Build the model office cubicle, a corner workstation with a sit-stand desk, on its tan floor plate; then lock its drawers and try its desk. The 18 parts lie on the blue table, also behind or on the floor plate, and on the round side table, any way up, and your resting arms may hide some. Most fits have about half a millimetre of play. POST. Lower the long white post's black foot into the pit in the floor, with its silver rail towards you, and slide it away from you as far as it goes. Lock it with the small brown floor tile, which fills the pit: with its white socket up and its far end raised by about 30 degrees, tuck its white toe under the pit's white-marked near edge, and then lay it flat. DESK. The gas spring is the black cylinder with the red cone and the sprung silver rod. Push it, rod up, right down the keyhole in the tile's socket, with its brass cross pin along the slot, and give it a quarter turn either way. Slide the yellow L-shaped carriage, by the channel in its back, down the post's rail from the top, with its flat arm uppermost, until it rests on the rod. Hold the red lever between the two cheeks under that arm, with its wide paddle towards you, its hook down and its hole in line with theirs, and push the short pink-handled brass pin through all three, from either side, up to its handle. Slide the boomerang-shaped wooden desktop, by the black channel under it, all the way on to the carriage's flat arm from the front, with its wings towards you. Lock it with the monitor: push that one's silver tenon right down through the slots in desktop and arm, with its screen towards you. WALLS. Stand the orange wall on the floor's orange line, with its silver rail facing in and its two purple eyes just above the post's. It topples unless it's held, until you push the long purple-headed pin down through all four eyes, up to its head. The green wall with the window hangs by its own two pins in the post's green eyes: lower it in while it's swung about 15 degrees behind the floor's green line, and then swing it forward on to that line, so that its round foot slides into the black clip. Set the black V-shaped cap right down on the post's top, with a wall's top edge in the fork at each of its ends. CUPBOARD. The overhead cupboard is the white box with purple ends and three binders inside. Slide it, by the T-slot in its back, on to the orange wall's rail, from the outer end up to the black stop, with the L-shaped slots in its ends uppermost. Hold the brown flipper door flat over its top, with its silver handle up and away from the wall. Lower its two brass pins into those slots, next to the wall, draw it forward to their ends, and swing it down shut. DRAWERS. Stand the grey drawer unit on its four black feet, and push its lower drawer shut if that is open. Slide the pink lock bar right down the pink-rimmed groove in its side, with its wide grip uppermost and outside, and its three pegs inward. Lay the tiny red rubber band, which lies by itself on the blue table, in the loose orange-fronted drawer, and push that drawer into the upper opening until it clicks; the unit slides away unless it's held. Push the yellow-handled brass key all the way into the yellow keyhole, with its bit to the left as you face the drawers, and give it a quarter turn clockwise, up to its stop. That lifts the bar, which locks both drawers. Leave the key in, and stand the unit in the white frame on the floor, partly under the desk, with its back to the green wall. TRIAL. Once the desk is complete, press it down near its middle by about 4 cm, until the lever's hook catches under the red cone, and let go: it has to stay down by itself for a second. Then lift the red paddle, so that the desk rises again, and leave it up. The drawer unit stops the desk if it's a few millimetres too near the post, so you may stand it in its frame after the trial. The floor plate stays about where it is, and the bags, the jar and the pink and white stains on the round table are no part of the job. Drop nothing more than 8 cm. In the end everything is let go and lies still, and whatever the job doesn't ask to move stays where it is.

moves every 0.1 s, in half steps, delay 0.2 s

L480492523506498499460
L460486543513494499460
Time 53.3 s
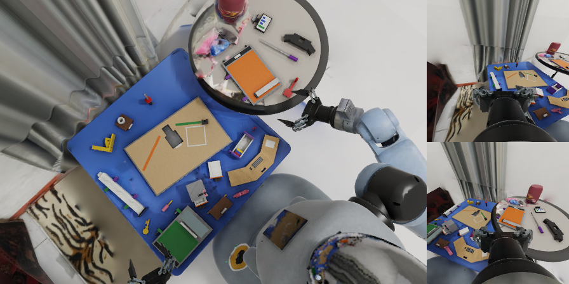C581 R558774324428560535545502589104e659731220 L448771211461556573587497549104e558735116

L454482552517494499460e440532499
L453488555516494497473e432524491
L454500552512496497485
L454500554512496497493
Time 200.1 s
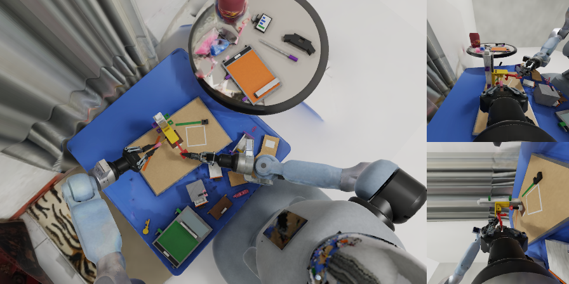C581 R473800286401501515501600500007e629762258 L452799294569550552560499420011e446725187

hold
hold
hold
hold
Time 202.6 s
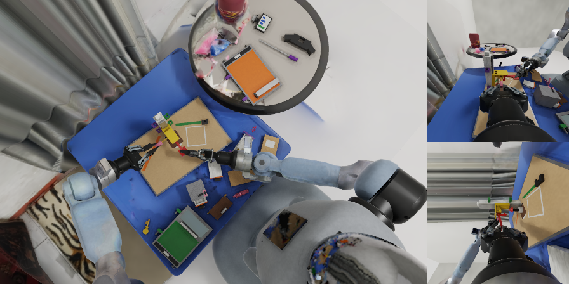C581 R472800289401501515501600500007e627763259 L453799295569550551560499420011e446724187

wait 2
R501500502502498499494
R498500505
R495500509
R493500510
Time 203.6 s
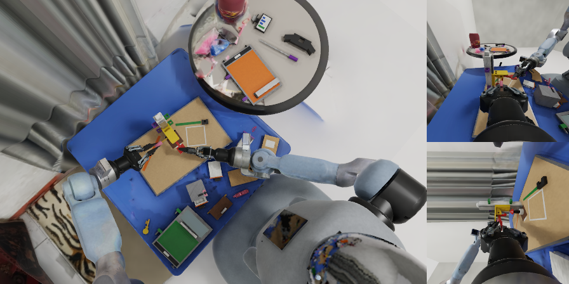C581 R470801291401501515501600501007e626763261 L453799295569550551560499420011e446724187

hold
hold
hold
L503502501
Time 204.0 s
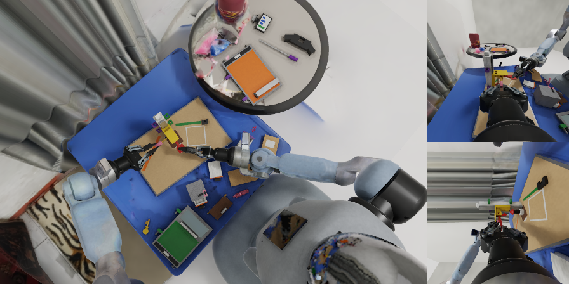C581 R470801291401501515501600500007e626763262 L453799295569550551560499420011e446724187

L504502500503500501490
L510502502
L512504503
L508504503
L504504500
L504504498
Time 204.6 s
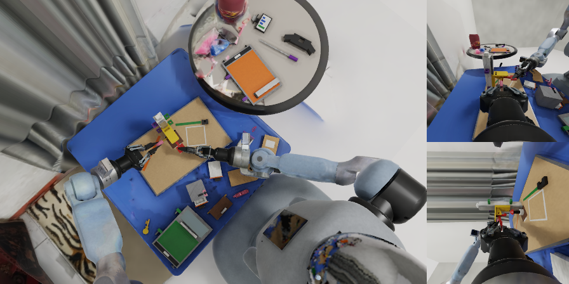C581 R470801291401501515501600500007e626763262 L454799296569550553560501420011e446724186

L504504498
L504504498
L502504499
L502504499
L505502502
L509504505
L513504505
L514502507
L514502507
L513502509
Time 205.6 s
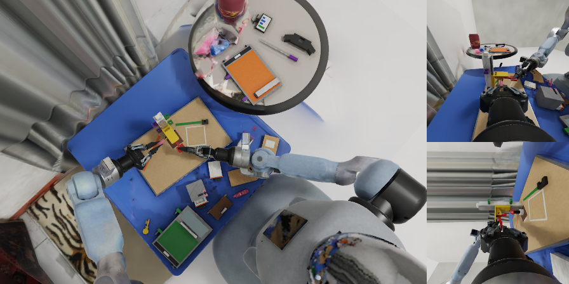C581 R470801291401501515501600500007e626763262 L455799296569550552560500420011e446725186

L510502507
L505500502e496492500
Le495492498
hold
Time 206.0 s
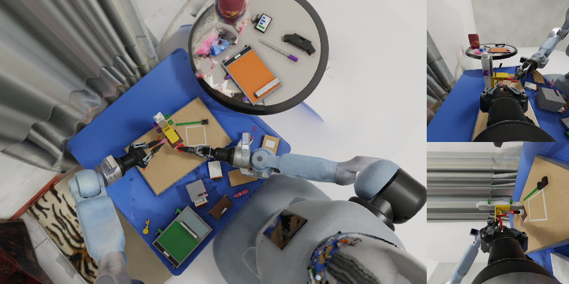C581 R470800291401501515501600501007e626763262 L457799298569550552560500420011e446725186

hold
hold
L500502500502498499490
L503502501
L508502503
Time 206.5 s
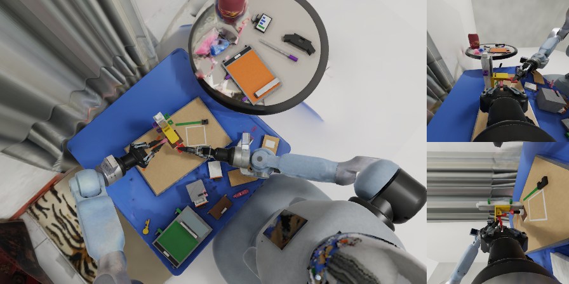C581 R470800291401501515501600500007e626763262 L457799298569550552560500420011e446724187

L510500507
L512500508
L512500508
L513500509
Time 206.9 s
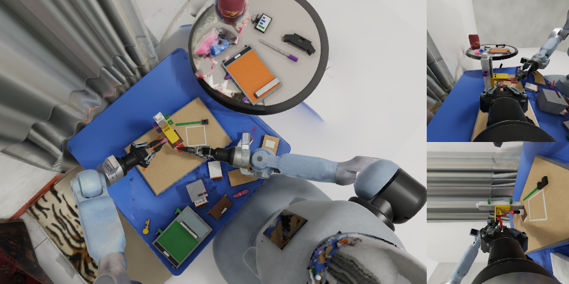C581 R470800291401501515501600500007e626763262 L458799298569549553561501421011e446724186

L510502507
L507502506
L503500503
L505500502
